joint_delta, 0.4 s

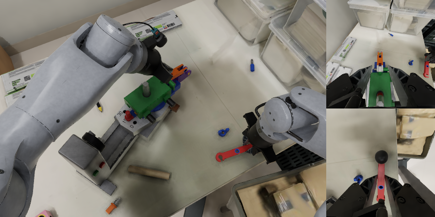R joints -127 -28 103 -123 160 -30 -73, 240 -315 43, 6 11 -99, -99 15 -4, 16. L joints 4 -85 6 -61 -68 43 -27, 503 -182 195, 15 -57 -80, -97 -25 0, 40. Camera 117 23 809, 41 -21 -89, -47 -89 0

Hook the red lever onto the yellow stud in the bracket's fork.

R450440601483479615589484 L500500500500500500500499
